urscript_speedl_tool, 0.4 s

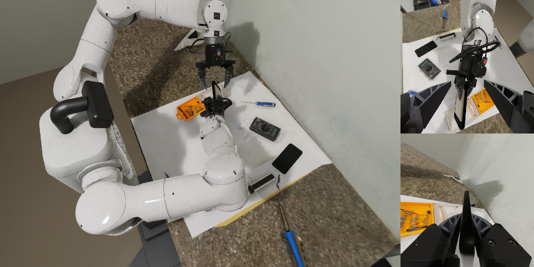R 79 814 658, 9 31 95, 85 -52 9, 14. L 63 684 620, 6 88 -48, -99 0 -14, 79. Camera 919, 0 86 50, 100 0 0

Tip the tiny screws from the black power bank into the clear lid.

speedl(in_tool([-0.018, -0.015, 0.050, 0.12, -0.01, 0.65]), a=5) # right
rq_move(255) # right
speedl(in_tool([0.000, 0.000, 0.000, 0.00, 0.00, 0.00]), a=5) # left
rq_move(0) # left
